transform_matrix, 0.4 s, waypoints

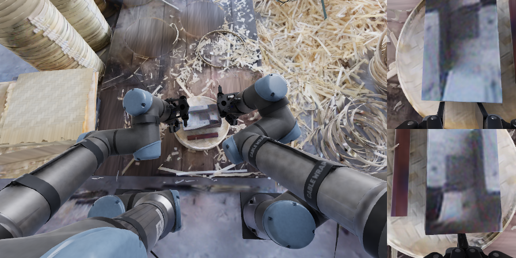R 396 -106 63, 17 31 -94, 97 13 22, 0. L 375 84 61, 25 -26 -93, -97 -13 -22, 40. Camera 69 -12 769, 34 4 -94, 3 -100 -4
right matrix: -0.194 0.966 0.171 0.396 0.941 0.134 0.310 -0.106 0.276 0.221 -0.935 0.063; gripper: 0.000
left matrix: 0.068 -0.965 0.252 0.375 -0.957 -0.134 -0.256 0.084 0.281 -0.224 -0.933 0.061; gripper: 0.040

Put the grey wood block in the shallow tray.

right matrix: -0.196 0.966 0.172 0.397 0.940 0.134 0.315 -0.106 0.281 0.223 -0.933 0.060
left matrix: 0.067 -0.966 0.251 0.374 -0.956 -0.134 -0.261 0.083 0.286 -0.223 -0.932 0.057
